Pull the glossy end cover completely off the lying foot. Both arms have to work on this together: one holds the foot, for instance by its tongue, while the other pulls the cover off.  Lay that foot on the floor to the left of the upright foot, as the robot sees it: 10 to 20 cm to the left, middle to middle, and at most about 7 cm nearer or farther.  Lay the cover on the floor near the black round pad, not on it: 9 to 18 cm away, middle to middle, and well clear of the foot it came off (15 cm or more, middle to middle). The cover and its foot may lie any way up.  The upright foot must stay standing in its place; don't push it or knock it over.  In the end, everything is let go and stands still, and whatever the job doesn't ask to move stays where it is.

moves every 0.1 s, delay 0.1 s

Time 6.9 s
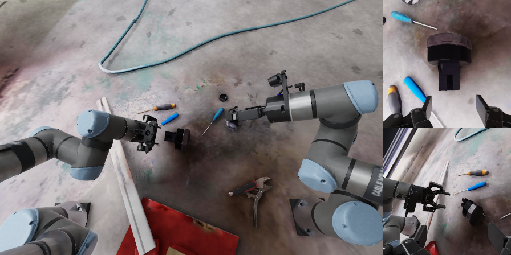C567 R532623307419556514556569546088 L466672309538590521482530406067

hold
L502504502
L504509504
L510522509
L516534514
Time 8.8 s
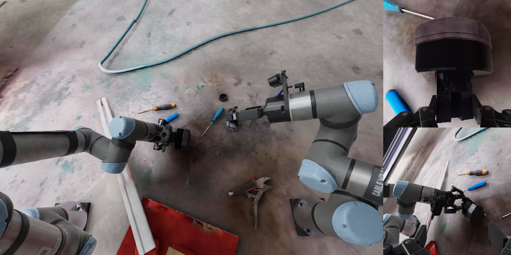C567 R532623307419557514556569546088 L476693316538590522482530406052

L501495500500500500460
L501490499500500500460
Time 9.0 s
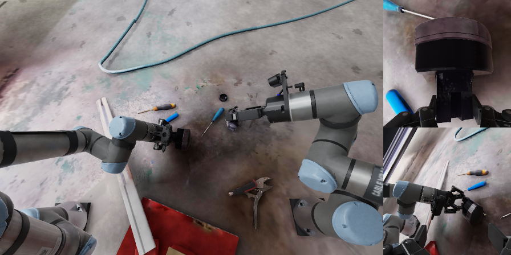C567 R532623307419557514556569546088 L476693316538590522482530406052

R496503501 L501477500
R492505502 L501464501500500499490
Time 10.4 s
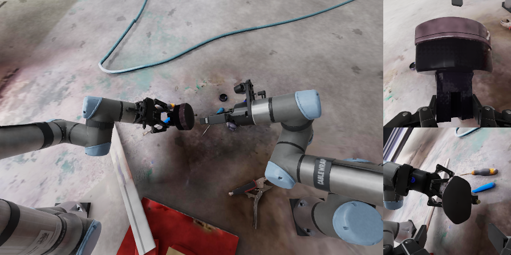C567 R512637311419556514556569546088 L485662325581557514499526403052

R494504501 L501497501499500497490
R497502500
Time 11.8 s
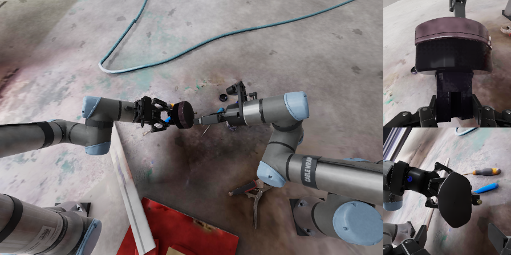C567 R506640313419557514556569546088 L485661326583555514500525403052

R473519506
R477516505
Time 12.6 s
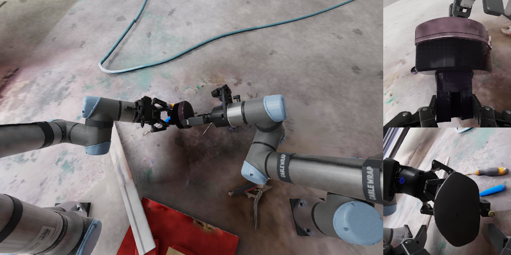C567 R498646314419556514556569546088 L485661326583555514500525403052

R500500500501500500460
hold
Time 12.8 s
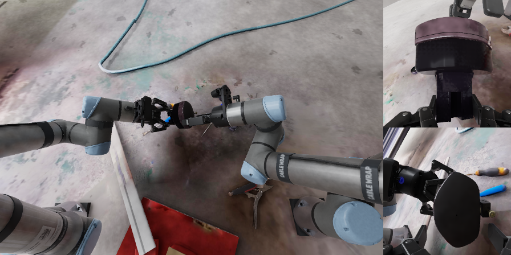C567 R498646315419556515556569546080 L485661326583555514500525403052

R501500500500500500460
R502500499500500500460
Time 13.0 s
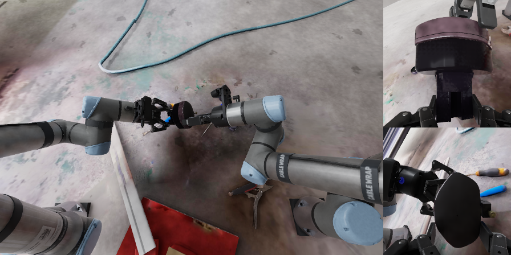C567 R497646315419556515556569546060 L485661326583555514500525403052

R504498499500500500460 L499501500
R506497499500500500460 L498501500
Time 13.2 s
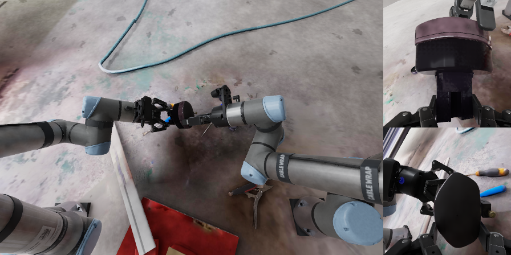C567 R498646315419556515556569546060 L485661326583555514500525403052

R510493498500500500460 L496503501
R514490498 L493505502
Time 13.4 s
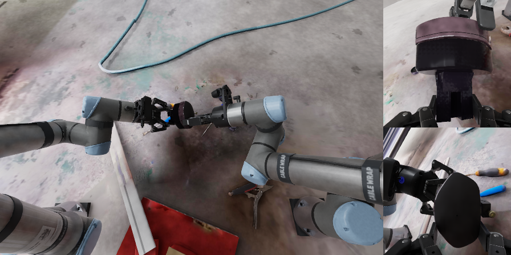C567 R498646314419556515556569547060 L485661325583554513499525403052

R520486497 L488508503
R525483496 L486510503
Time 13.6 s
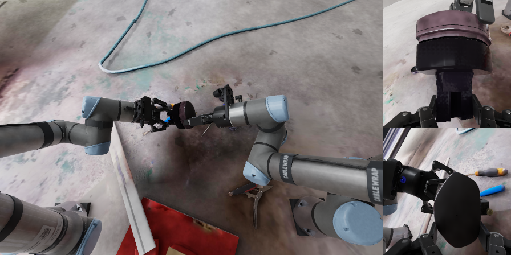C567 R500645314419556515556569547060 L484662326583555514499525403052

R523484496 L486510503
R521486496 L486510502
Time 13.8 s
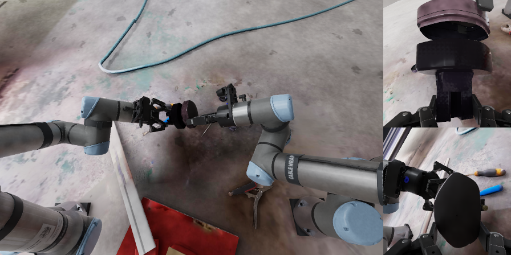C567 R503643313419556515556569547060 L482663326583555514499525403052

R514490498 L490507502
R509494499 L493505501
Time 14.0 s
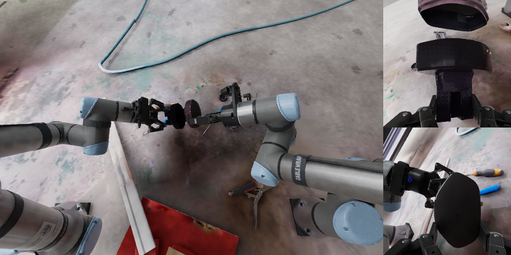C567 R505641313419556515556569547060 L481664327583555514499525403052

R505496499 L496503500
R503498500 L498501500
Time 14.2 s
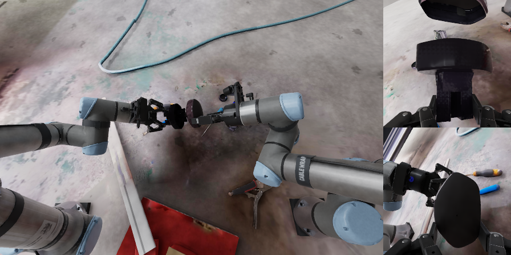C567 R506640313419556515556569547060 L480664327583555514499525403052

hold
hold
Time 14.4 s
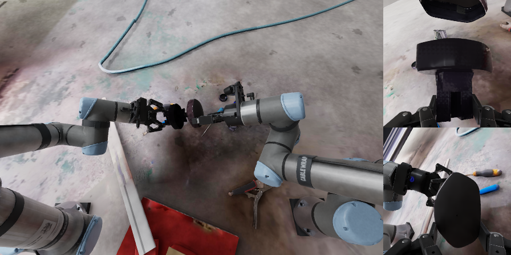C567 R507640313419556515556569547060 L480665327583555514499525403052

hold
hold
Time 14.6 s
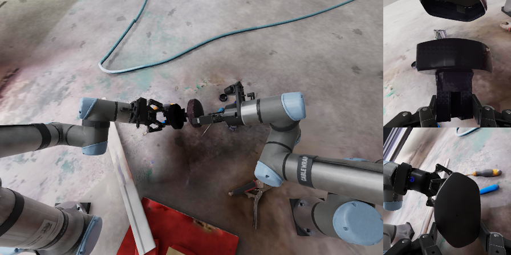C567 R507640313419556515556569546060 L480665327583555514500525403052

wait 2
R500502504500500498490
R501503508499500497490
R505506521499500493490
R508509533498500489490
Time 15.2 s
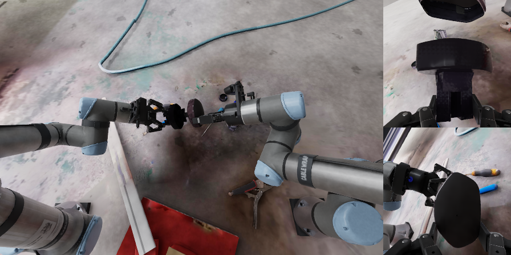C567 R507640314420558515557568546060 L480665327583555514500525403052

R513514551497500483490
R518518565496500478490
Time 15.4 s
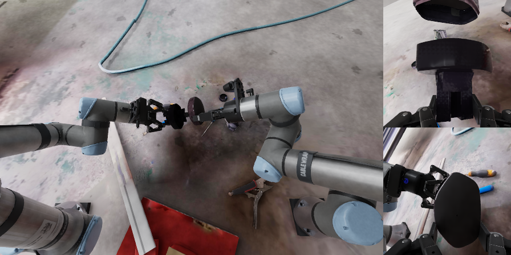C567 R508642318423562514561565546060 L480664327583555514500525403052

R522522581495500472490
R526525591494500468490
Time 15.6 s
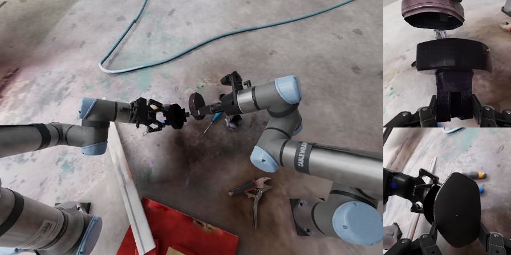C567 R510644327429569513567560544060 L480664327583555514500525403052

R529527599493500466490
R531528603493501464490
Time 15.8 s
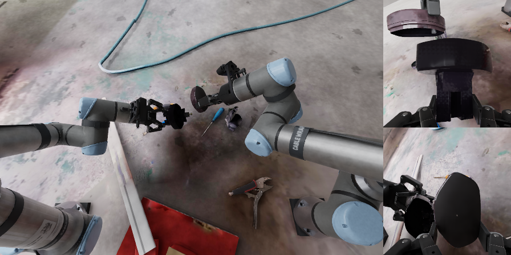C567 R513647338439579511574551543060 L480664327583555514500525403052

R533528604493500464490
R533528605493500464490
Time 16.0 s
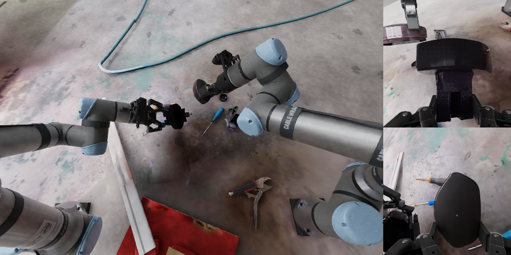C567 R517651351452587509582541541060 L480664327583555514500525403052

R532534603493500464490
R530539602493500465490
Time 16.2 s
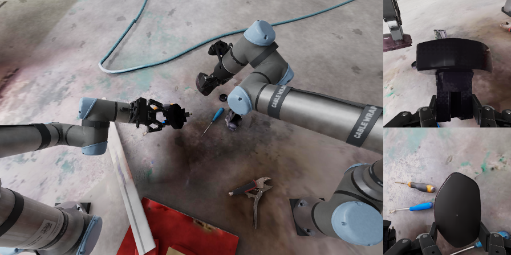C567 R520654363466594507587529540060 L480664327583555514500525403052

R525552591494500468490
R520563582495500472490
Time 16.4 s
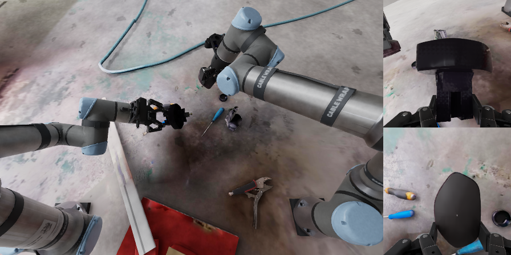C567 R524659375480598504590517539060 L480664327583555514500525403052

R512574563496500478490
R506580548497500484490
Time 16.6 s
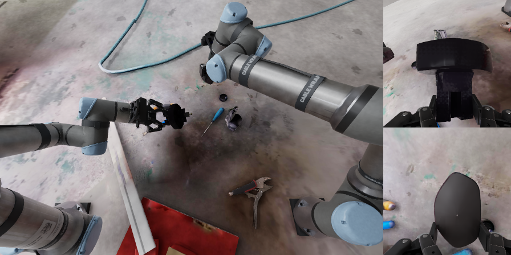C567 R526667385491600502592508539060 L480664327583555514500525403052

R500577531498500489490
R497571520499500494490
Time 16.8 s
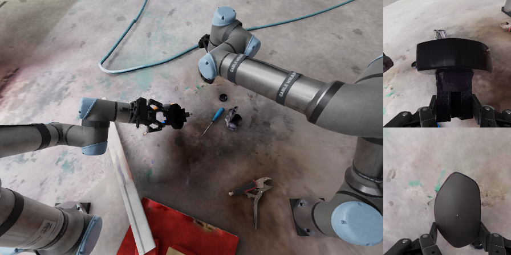C567 R527676390497600500592503539060 L480664327583555514500525403052

R496558511499500496490
R496547507
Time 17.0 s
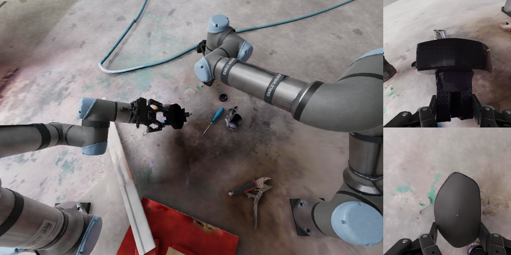C567 R526685392499600500592501539060 L480664327583555514500525403052

R497535504
R498527502
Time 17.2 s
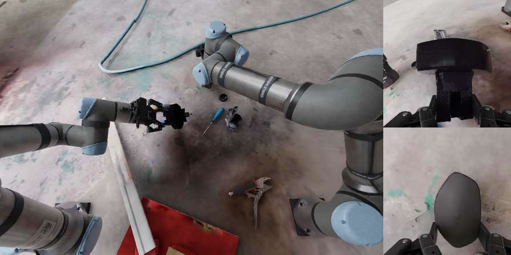C567 R526690392500600499592500539060 L480664327583555514500525403052

R498518501
R499512500
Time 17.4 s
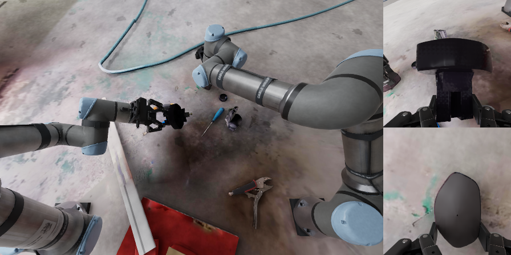C567 R526692393500600500592500539060 L480664327583555514500525403052

R499508499
R499505499
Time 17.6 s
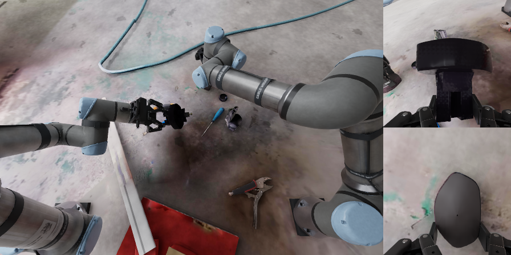C567 R526694393500600500592500539060 L480664327583555514500525403052

R499504500
R499503500
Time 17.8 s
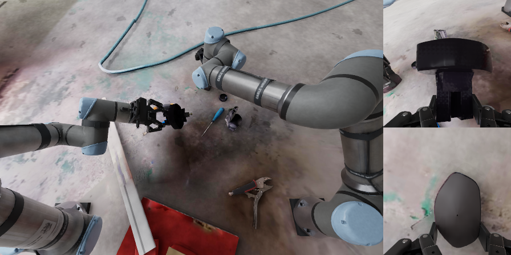C567 R526694393500600500592500539060 L480664327583555514500525403052

R499502500
hold
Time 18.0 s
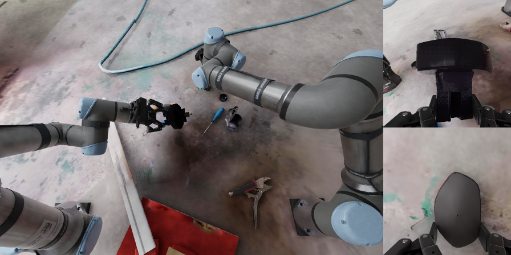C567 R526694393500600500592500539060 L480664327583555514500525403052

hold
hold
R500501500500500500528
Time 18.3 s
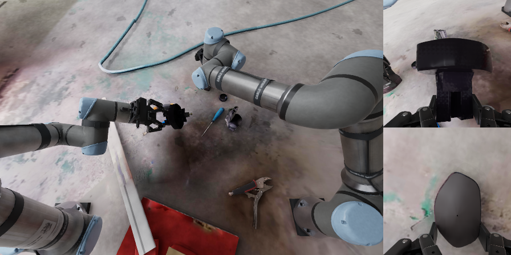C567 R526694393500600500592500539060 L480665327583555514500525403052

R500500500500500500528
R500500500500500501528
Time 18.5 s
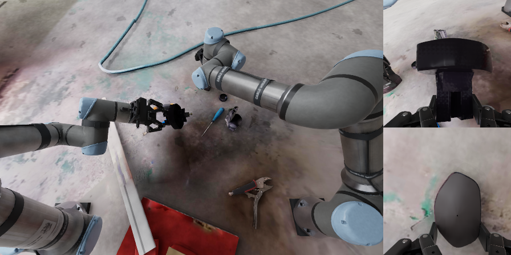C567 R526694393500600500592500539060 L480665327583555514500525403052

R500500500500500500528
R500495500500500500528 L502500502500499501490
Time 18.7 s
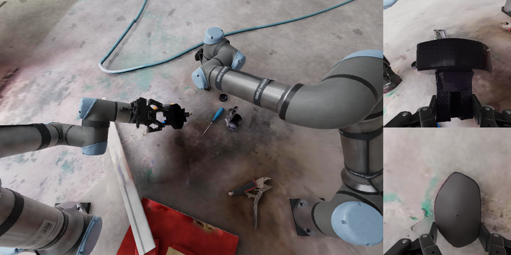C567 R526694393500600500592500539074 L480665327583555514500525403052

R500489500500500500514 L504500504500498503490
R500475500 L510500510500495508490
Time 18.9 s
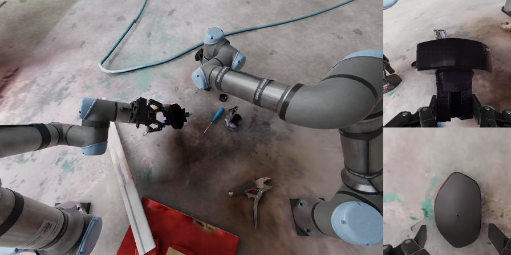C567 R526694393500600499592500539088 L480665327582555514500525403052

R500460500 L516499516500492513490
R500439500 L525500524500488520490
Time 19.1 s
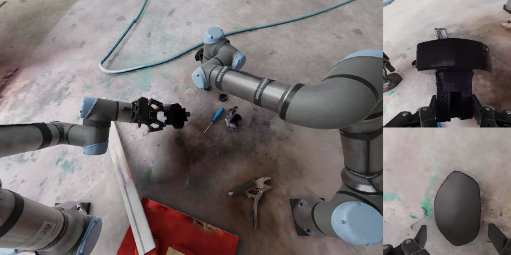C567 R526692393501600499592500539088 L481665328580558515501524403052

R502423498 L532500531500485526490
R507410491 L540506539500482532490
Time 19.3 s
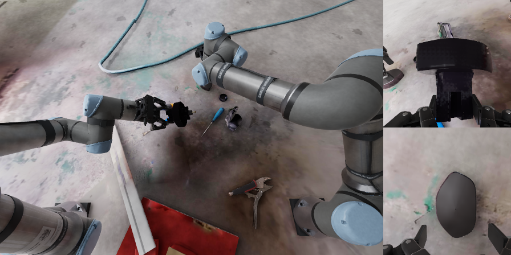C567 R526685392501600499592500539088 L484665331574565519503524403052

R513402484 L546511545501479536490
R523402472 L547524545501479536490
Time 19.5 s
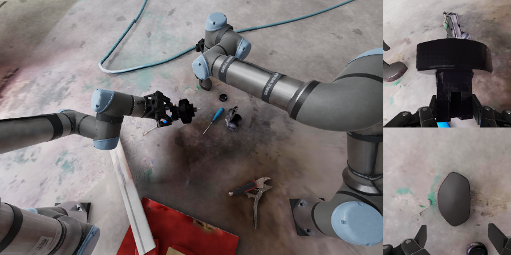C567 R527674391501600499592500539088 L489666336562575524507525403052

R531405462 L547535544501480534490
R541414451 L540546537501484527490
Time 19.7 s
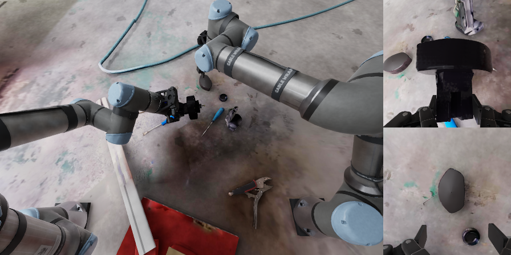C567 R529662388500600500592500539088 L495670342548583529512526404052

R548424442 L534555531501488521490
R550436440 L526555522501492514490
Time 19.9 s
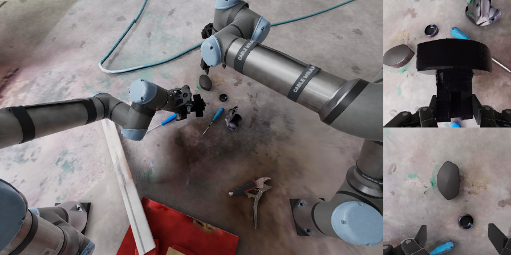C567 R534653382500600500592500539088 L500675346536588532515528405052

R550446440 L519553516501495509490
R544456446 L512545510500497505490
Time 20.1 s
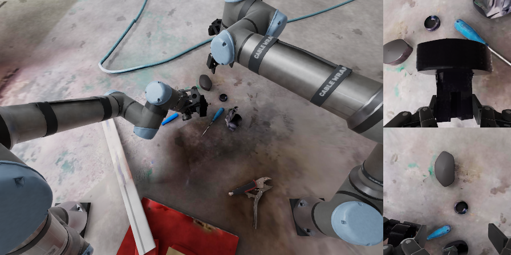C567 R540645375500600500592500539088 L503682349530589533516529406052

R539464453 L507537506
R530473464 L504529504
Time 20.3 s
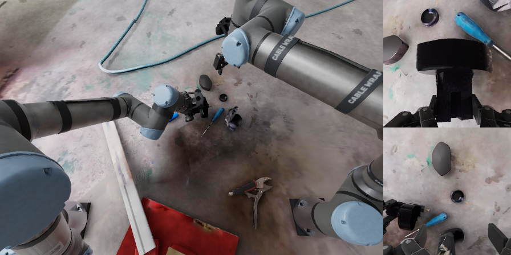C567 R545640369500600500592500539088 L504688350528590534517530406052

R522480473 L502523502
R514487483 L501515501
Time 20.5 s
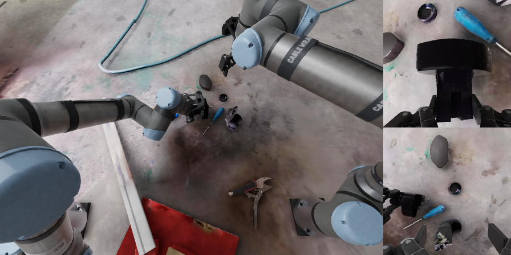C567 R549637365500600500592500539088 L505691350528590533517530406052

R509492490 L501509501
R505495494 L500505501
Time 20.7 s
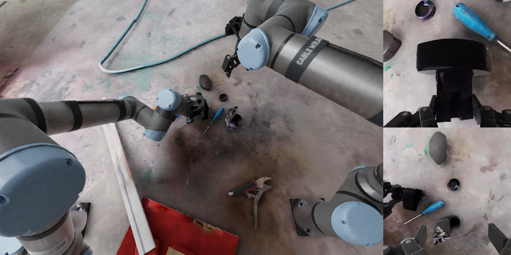C567 R550636363500600500592500539088 L505693350528590533517530406052

R503496497 L500502500
R502497498
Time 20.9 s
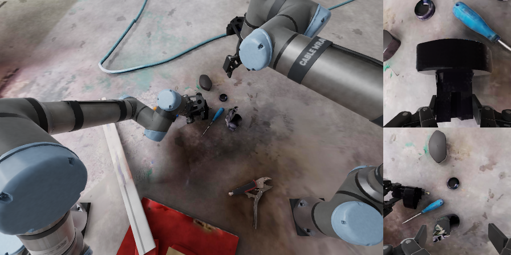C567 R551636362500600500592500539088 L505693350528590534517530406052

R501497499
R501498499
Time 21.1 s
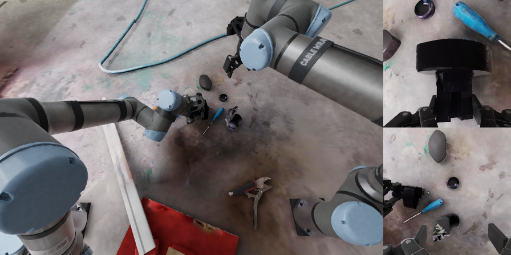C567 R551636362500600500592500539088 L505693350528590534517530406052

hold
hold
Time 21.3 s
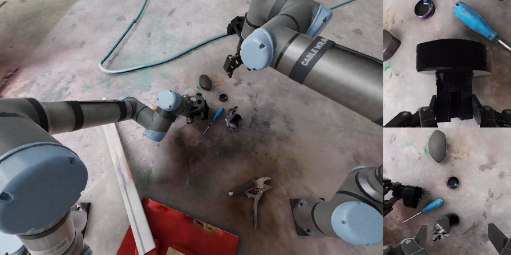C567 R551635362500600500592500539088 L505693350528590534517530406052

hold
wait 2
L500500500500500500519
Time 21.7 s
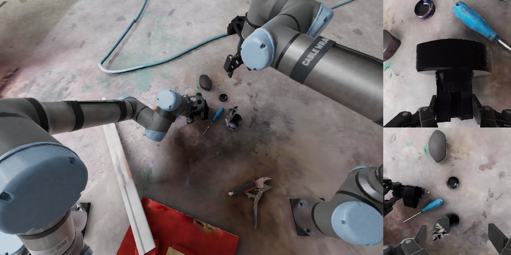C567 R551635362500600500592500539088 L505693350528590534517530406052

L500500500500500500519
L500500500500500500519
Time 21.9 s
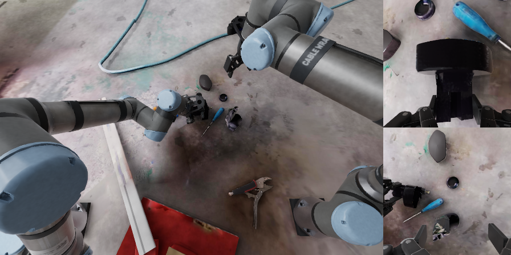C567 R551635362500600500592500539088 L505693350528590534517530406052

L500500500500500500519
L498495498500500500517
